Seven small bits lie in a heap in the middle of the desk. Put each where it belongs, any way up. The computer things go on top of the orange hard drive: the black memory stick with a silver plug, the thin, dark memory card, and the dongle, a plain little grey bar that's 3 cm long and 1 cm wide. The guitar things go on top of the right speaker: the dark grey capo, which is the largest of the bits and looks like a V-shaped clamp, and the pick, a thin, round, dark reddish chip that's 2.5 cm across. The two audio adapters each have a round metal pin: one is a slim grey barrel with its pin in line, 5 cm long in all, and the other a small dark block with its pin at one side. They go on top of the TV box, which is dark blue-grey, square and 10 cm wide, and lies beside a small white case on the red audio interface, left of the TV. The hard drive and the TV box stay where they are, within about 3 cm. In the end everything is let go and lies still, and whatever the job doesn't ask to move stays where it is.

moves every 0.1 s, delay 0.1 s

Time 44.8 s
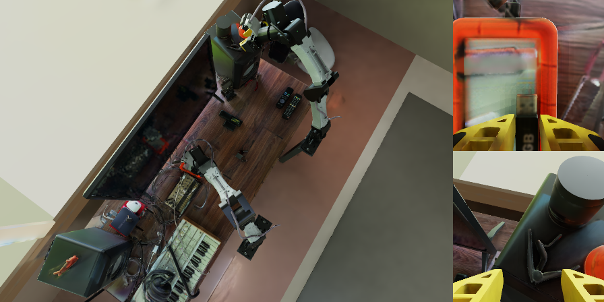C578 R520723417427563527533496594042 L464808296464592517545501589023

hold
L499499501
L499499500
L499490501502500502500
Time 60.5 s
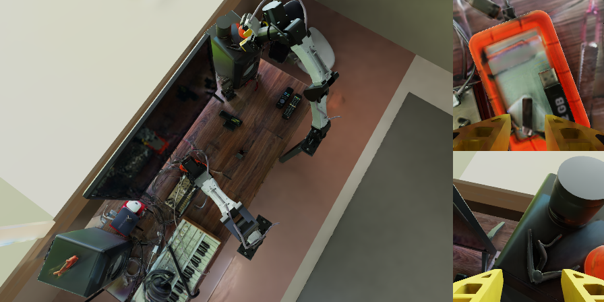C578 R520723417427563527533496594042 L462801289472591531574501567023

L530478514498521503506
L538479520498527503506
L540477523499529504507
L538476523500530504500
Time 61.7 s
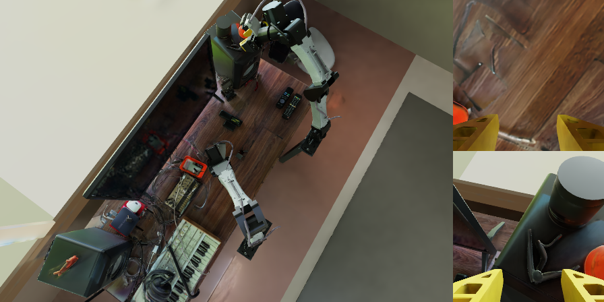C578 R520723417427563527533496594042 L498799300499595532600503495042

L540493522506531502505
L538497521506530502500
L528498517506523502500
L525501513505520501500
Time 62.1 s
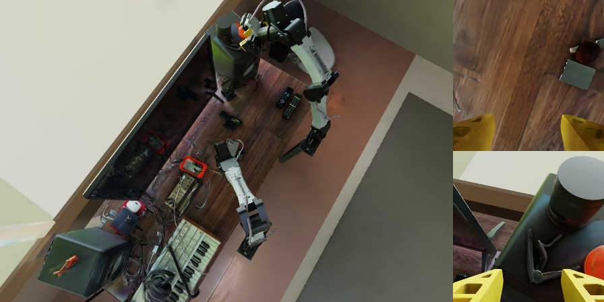C578 R520723417427563527533496594042 L508799304506593535596505472047

L523503510503518501500
L524506508502517500500
L523506508502515500500
L519504507502513500500
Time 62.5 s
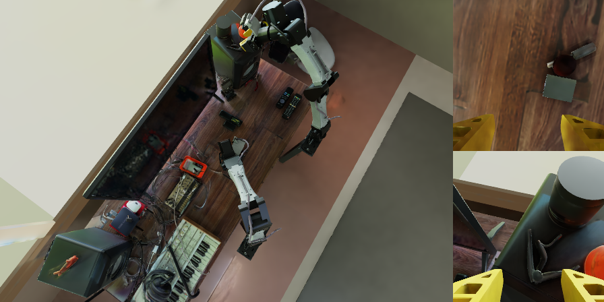C578 R520723417427563527533496594042 L514800308511592537590507457047

L517503505502511500506
L516504505502510500506
L516504505502510500500
L516505503502510499500
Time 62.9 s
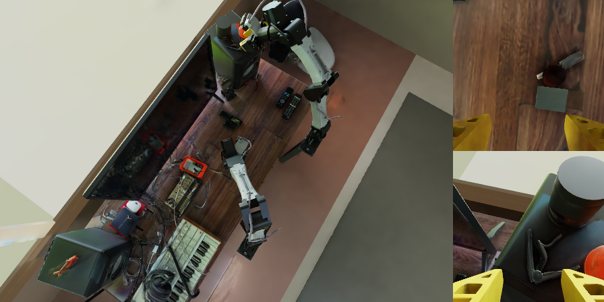C578 R520723417427563527533496594042 L517801309513592537586508450052

L515505502501509499500
L513504501501507499500
L511503500500506499500
L509502500500505499500
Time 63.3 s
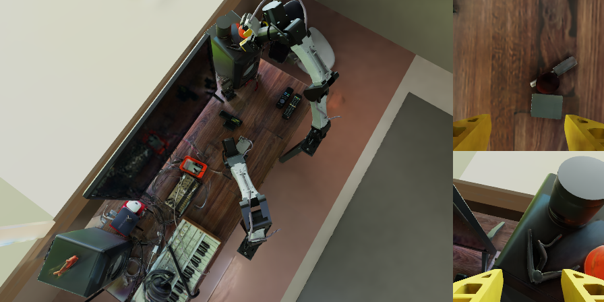C578 R520723417427563527533496594042 L518801310515591538584508447052

L509502500500505500500
L508502500500504500500
L508501500500504500500
L507502500500503499500
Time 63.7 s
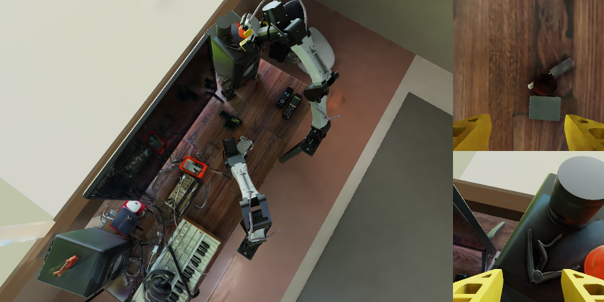C578 R520723417427563527533496594042 L519802310515591538583509445052

L504502499
L502502499
hold
hold
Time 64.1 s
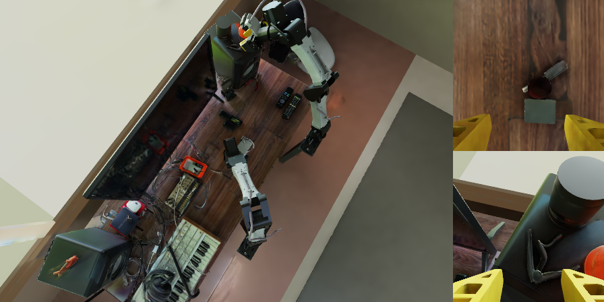C578 R520723417427563527533496594042 L520802310517591537582508443052

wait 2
L501508499498500500494
L502517497496500499494
L502523496494500499500
L501524494493499498500
